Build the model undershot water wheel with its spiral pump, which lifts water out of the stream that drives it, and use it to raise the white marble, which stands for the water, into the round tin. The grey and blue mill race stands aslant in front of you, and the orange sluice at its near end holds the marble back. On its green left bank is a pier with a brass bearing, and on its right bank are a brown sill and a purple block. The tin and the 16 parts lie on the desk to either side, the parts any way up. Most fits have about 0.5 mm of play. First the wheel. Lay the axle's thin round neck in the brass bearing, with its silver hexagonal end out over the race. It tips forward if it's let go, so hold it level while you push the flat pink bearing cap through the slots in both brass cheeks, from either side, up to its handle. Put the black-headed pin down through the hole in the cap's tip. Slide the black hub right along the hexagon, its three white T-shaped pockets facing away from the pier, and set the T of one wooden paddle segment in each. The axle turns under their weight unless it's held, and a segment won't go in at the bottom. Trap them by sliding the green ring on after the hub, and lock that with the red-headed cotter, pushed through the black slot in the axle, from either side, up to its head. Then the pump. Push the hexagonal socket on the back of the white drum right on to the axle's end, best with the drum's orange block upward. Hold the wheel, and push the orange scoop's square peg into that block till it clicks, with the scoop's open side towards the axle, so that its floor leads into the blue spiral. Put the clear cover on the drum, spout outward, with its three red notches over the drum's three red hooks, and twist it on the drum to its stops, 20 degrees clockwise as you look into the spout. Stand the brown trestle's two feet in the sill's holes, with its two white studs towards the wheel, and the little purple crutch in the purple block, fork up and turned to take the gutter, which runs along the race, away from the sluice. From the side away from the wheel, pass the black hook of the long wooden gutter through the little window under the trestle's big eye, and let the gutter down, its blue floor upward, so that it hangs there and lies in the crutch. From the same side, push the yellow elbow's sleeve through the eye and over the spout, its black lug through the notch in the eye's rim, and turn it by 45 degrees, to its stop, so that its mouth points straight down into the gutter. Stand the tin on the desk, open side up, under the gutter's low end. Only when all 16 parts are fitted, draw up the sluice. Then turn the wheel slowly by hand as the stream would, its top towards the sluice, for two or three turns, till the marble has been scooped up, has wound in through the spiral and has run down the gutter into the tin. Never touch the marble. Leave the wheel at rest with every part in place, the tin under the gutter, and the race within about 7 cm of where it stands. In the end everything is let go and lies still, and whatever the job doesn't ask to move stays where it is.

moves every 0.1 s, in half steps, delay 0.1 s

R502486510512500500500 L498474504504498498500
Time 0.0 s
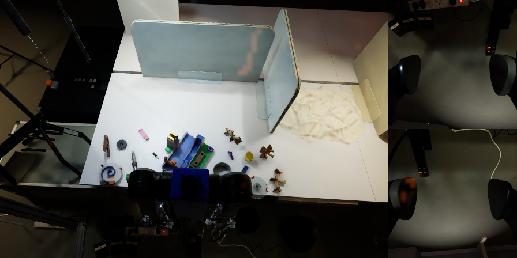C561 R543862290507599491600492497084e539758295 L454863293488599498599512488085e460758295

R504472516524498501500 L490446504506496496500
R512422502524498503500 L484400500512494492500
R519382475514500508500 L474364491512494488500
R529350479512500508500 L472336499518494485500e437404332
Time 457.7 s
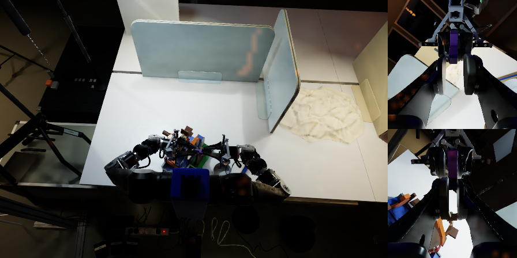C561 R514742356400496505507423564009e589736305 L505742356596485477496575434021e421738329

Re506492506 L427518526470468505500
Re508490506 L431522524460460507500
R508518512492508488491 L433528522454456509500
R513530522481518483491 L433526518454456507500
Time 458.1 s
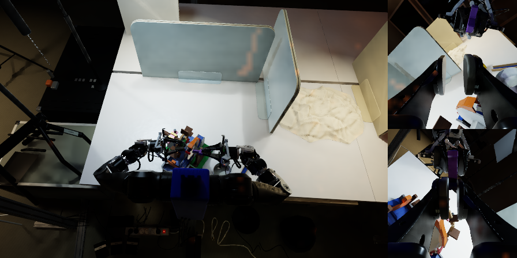C561 R514744356400498507506425566009e589735305 L490745365599486508515556419021e412733319

R519546529471526473491 L433528518454456507500
R521556531465530469491 L432526516456458509500
R523562533461532467491 L434526516456458509500e463450461
R521562533461534467491e512482512 L435524518456456509500
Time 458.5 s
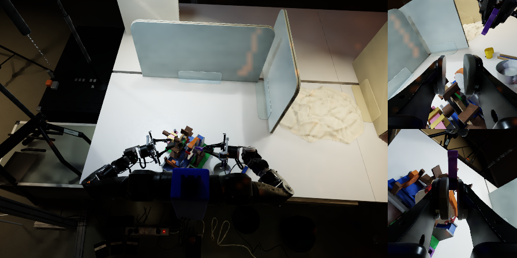C561 R518753363405519523507438579009e590733305 L479748370593495537537534413021e406727310

R519560533461534467491e511482522 L434526516456458509500
R521560531463530463491 L436524514456458507500
R521556535465530465491 L435522518456458507500
R515554538463532467491 L437522518456458509500
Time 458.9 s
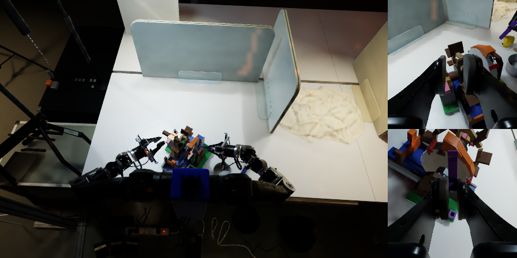C561 R524768370424554536517463591009e591732309 L464754375574518565565506424021e400717305

R511556538463532469491e484502559 L437520518458458509500
R513556540463532469491e482496571 L437516518458458507500
R519558541463532465491 L437516520458458507500
R517554547465532465491 L437514524460458509500
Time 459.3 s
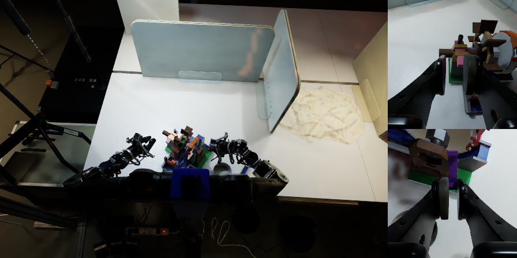C561 R527779375444576533530482594009e587734317 L453758379553541574583490446021e397711304

R513554544463532467491 L439510526460458507500
R511554542463532467491e442504582 L439506530462458507500
R507548536471526475491e448498570 L449502528470464507500
R505540530477518479491 L461498527478470505500
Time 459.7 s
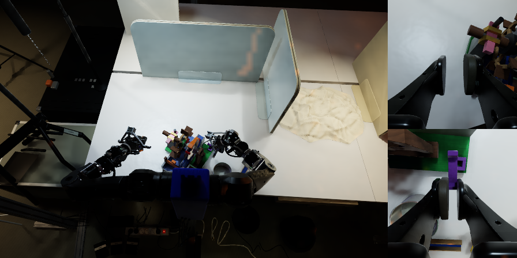C561 R532791382470593520548497587009e578736329 L440763382528566569596484477021e397710306

R503522518488510488491 L483496519490484500500e508522504
R496506508496504496491 L496492512e506518498
L502498504
L502506496
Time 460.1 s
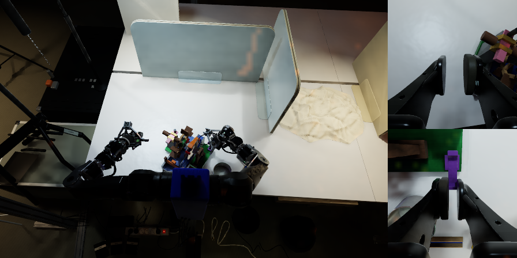C561 R532795386478596515553499585009e572736335 L436762386520571568598483488021e398712307

hold
hold
hold
hold
